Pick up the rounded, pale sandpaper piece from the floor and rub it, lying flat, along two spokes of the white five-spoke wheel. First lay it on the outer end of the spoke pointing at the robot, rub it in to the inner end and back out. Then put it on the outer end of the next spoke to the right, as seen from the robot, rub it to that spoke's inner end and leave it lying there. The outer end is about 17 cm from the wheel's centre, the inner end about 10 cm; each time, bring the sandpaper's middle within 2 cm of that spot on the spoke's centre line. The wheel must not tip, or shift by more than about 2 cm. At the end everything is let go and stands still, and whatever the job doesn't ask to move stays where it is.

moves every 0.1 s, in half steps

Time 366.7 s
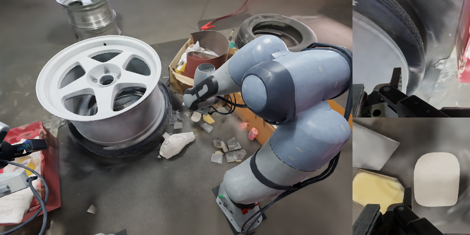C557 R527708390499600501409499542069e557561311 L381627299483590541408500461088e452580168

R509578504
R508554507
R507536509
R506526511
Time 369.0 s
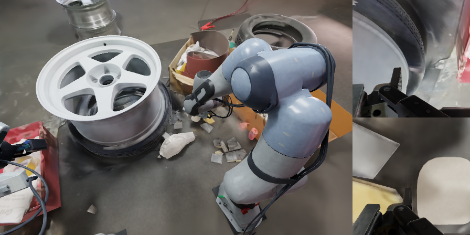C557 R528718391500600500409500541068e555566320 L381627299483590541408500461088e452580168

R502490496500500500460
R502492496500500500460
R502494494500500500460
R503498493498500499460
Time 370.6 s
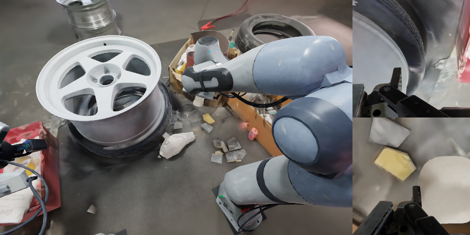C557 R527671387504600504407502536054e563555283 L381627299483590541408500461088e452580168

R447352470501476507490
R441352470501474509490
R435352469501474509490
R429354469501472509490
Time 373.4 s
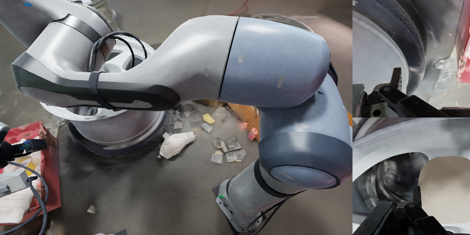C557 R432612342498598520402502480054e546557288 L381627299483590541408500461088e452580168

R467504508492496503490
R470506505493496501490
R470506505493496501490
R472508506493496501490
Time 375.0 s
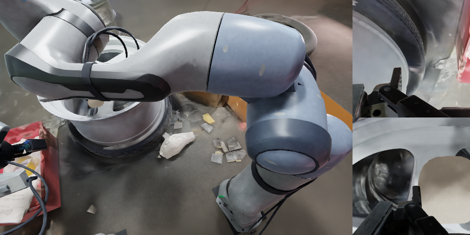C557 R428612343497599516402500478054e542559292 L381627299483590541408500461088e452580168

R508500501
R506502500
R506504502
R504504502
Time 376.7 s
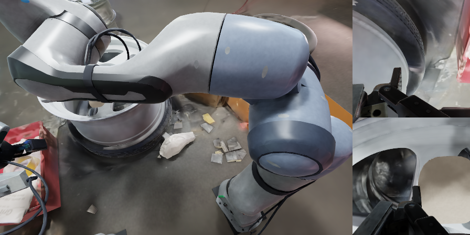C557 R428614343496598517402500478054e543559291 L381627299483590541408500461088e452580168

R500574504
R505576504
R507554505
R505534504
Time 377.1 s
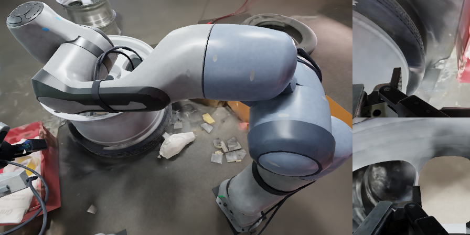C557 R428625344496598517403500477054e543559292 L381627299483590541408500461088e452580168

R505516504
R503508503
R503504503
R501504503504504502490
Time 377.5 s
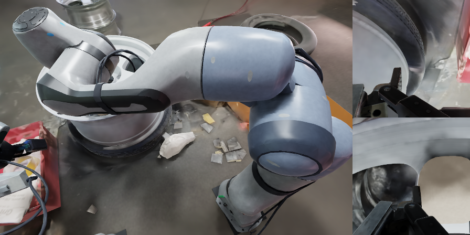C557 R428626344496598517403500477054e544559291 L381627299483590541408500461088e452580168

R500502511
R499500519
R495496535
R491492548
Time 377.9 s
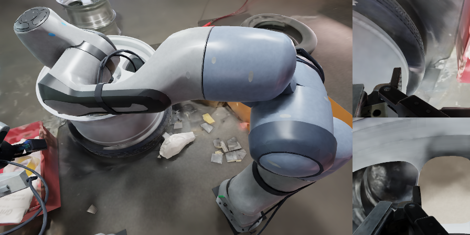C557 R428626345496598518403500478054e544558291 L381627299483590541408500461088e452580168

R486490561
R478488569
R473492567
R468496563
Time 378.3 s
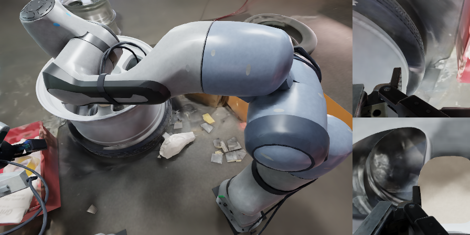C557 R428624354495598520402499479054e543559294 L381627299483590541408500461088e452580168

R469500554494500498490
R473502545493500495490
R476504531485500494490
R480506522477500493490
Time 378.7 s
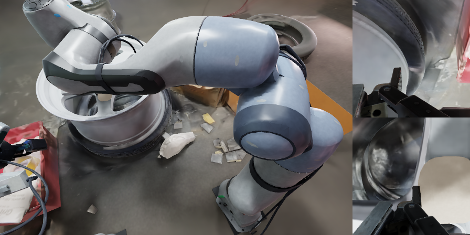C557 R427624359496598518402500479054e540561299 L381627299483590541408500461088e452580168

R482506512469500492490
R480508501463500491490
R480508485467500495490
R481508473475500498490
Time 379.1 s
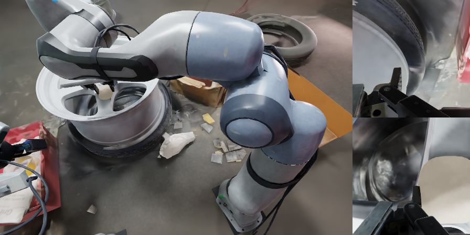C557 R427624360500600508402502479054e536564304 L381627299483590541408500461088e452580168

R486508455483500500490
R493508439486500498490
R500510426487500499490
R508510421490502498490
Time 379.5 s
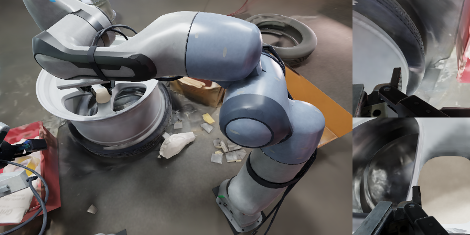C557 R426624355499600503403500477054e536564304 L381627299483590541408500461088e452580168

R516512424494502498490
R516512433500504500490
R511512446
R509510456502508501490
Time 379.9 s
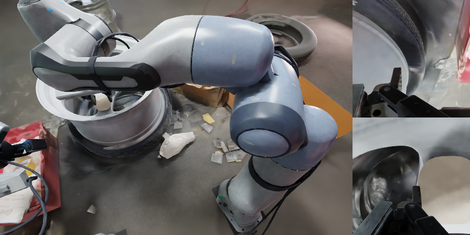C557 R428625347500600505403501475054e539561299 L381627299483590541408500461088e452580168

R505508467504508502490
R501508477506508502490
R507488492505500504490
R517470505503490503490
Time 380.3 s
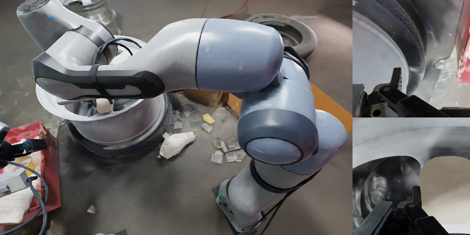C557 R429625346499600508403501475054e541560296 L381627299483590541408500461088e452580168

R539456531501466503490
R558450554501446503490
R571458565498434504490
R573468564498428504490
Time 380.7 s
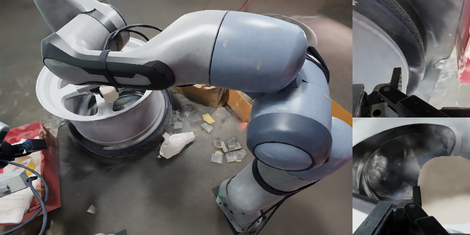C557 R435619353496599509411501453054e545558293 L381627299483590541408500461088e452580168

R566480559500426504490
R562488554500424504490
R559494550500424504490
R558496549500422506490
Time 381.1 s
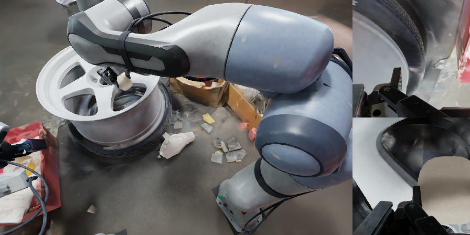C557 R447615365491599508441501419054e550557290 L381627299483590541408500461088e452580168

R560498555500422506490
R563498558500422506490
R562502560498430506490
R558504558498438506490
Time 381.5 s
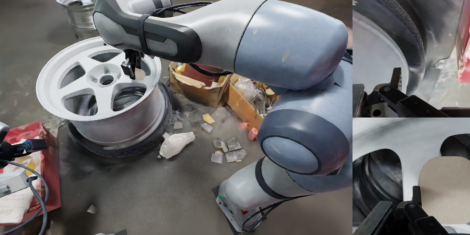C557 R458615377487599505477502403054e553556290 L381627299483590541408500461088e452580168

R534504533497460503490
R511504509495478502490
R493504491495490502490
R483504482493494501490
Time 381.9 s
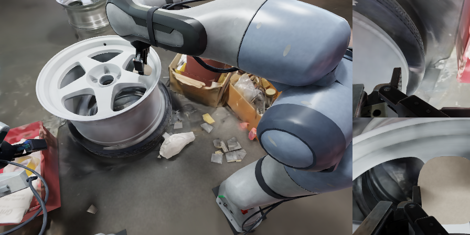C557 R463615382486599505489503401054e554556290 L381627299483590541408500461088e452580168

R483504482493496501490
R485504483493498501490
R488504487493498501490
R492502493
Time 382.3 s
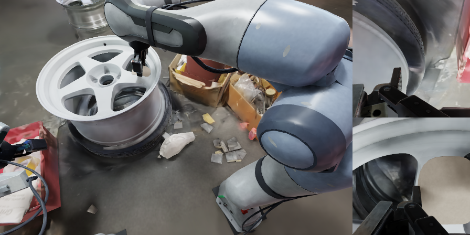C557 R461615379485599503490501400054e554556290 L381627299483590541408500461088e452580168

R496502498
R497500503
R496500505
R496500505
R496500505
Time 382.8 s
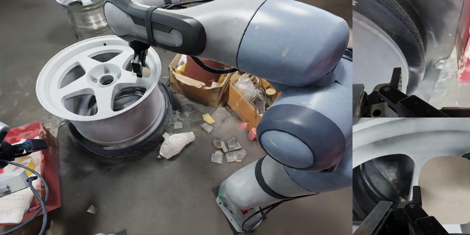C557 R461616379485599501490500400053e554556291 L381627299483590541408500461088e452580168

R498498506
R498496506
R498496504
hold
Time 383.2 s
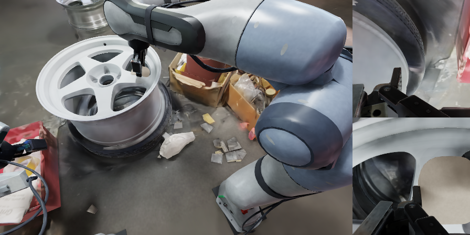C557 R461616379485599501491500400053e553556291 L381627299483590541408500461088e452580168

hold
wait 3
R500520500502500501490
R499540502
R499554502503500503490
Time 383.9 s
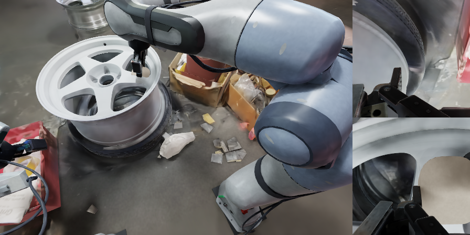C557 R461617380485599501491499400053e553556292 L381627299483590541408500461088e452580168

R497560501
R498550499
R498538499
R498526499
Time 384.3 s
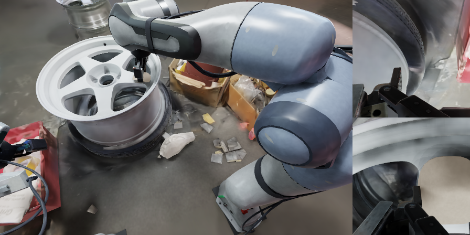C557 R460624380484599501491499400053e553556292 L381627299483590541408500461088e452580168

R496520498
R496516498
R496516498
R487510499
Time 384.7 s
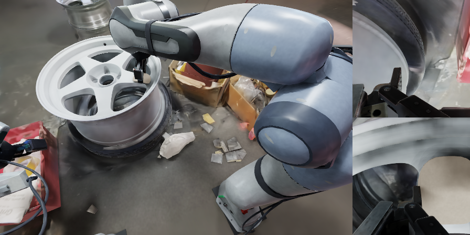C557 R460625380484599501491499400053e553556292 L381627299483590541408500461088e452580168

R480506501
R466502504
R453496505
R441492508
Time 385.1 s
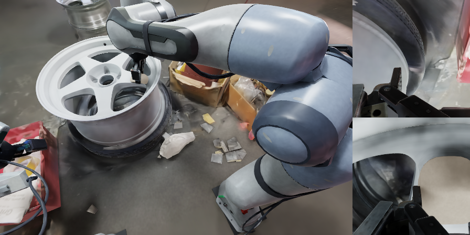C557 R457625379483599501493499400053e552557293 L381627299483590541408500461088e452580168

R433492511
R434494514503506499490
R438496514503506497490
R451498515503506493490
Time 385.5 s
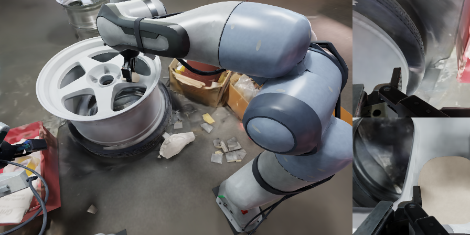C557 R448624380481598500493498400053e549558298 L381627299483590541408500461088e452580168

R461500512504506491490
R474502511504506484490
R486504507505506478490
R491504507506506481490
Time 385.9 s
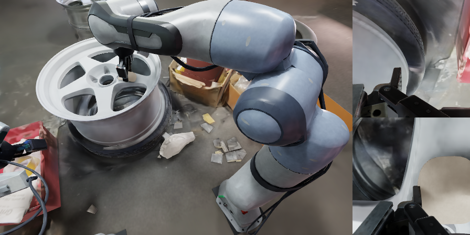C557 R445624380486599498494498400053e546560303 L381627299483590541408500461088e452580168

R493502508505508487490
R494502509506508491490
R497502507507506494490
R500502506507506492490
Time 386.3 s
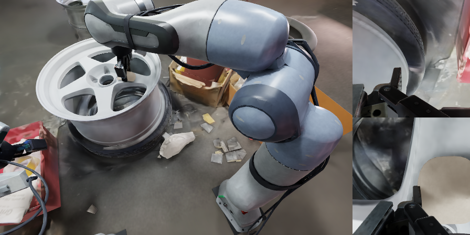C557 R444624381488599498493497400053e544561305 L381627299483590541408500461088e452580168

R500502506507506492490
R497502503507506494490
R497502501
hold
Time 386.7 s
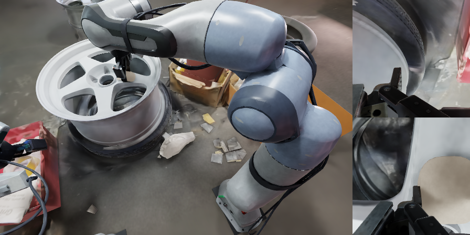C557 R444624381491600501491500400053e544562305 L381627299483590541408500461088e452580168

R502500505
R502500505
hold
hold
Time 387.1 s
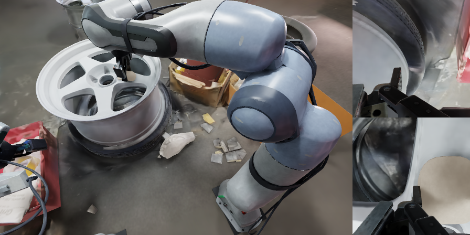C557 R444624381491600502490501401053e544562305 L381627299483590541408500461088e452580168

hold
hold
R498500499499498502534
R500500500499500502534
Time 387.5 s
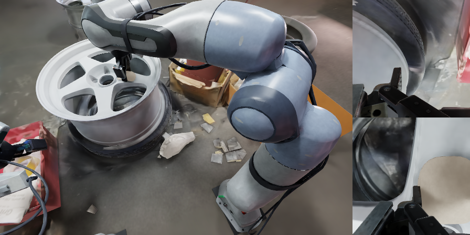C557 R444624381491600502490501401053e544562305 L381627299483590541408500461088e452580168

R500498500499500502534
R500498500499500502527
R501480498499498502514
R503460497
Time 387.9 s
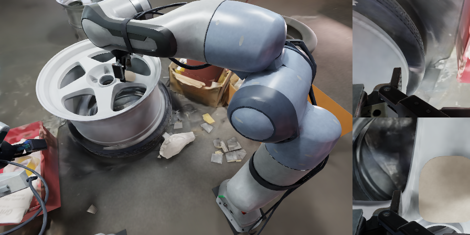C557 R444623382491600502490501401087e544562305 L381627299483590541408500461088e452580168

R516426492
R530398484
R543392479498498504500
R550396473
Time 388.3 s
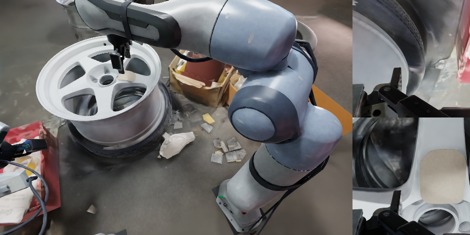C557 R446611382490599503489502401087e544561304 L381627299483590541408500461088e452580168

R550420468
R546442467497496503500
R533468472495496502500
R522486477494496504500
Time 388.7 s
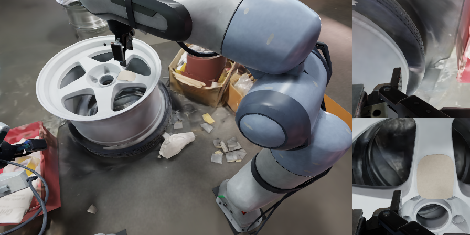C557 R451602380490599505488503401087e546560300 L381627299483590541408500461088e452580168

R516496481494494504500
R514500482494494504500
R514500482495494502500
R514500482495494502500
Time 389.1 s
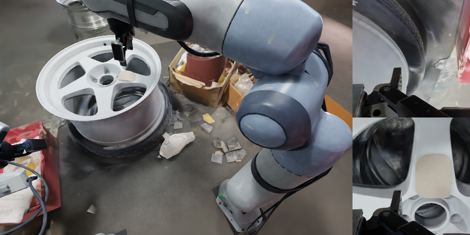C557 R451602379489599503489502401087e547559300 L381627299483590541408500461088e452580168

R515500484495496502500
R514498486
R511498489
R506500491
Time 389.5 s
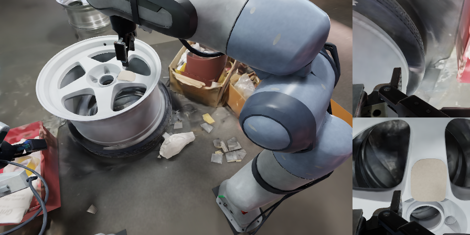C557 R453601378488599501490500400087e548559299 L381627299483590541408500461088e452580168

R500500496
R496502498
R495502502
R496502505
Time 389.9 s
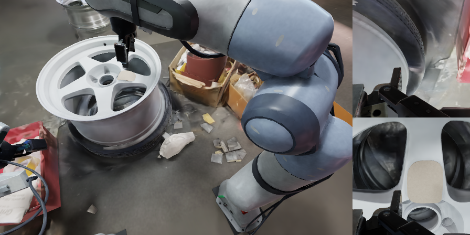C557 R453601377488599501491500400087e548558298 L381627299483590541408500461088e452580168

R495500507
R496500505
R494500504
R494500504
R494500504
R494500504
R494500504
R494500504
R494500504
R497500503
R497500503
R497500503
R497498503
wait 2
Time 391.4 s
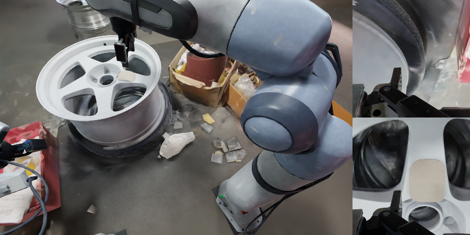C557 R453602378488599501491500400087e548559298 L381627299483590541408500461088e452580168

done
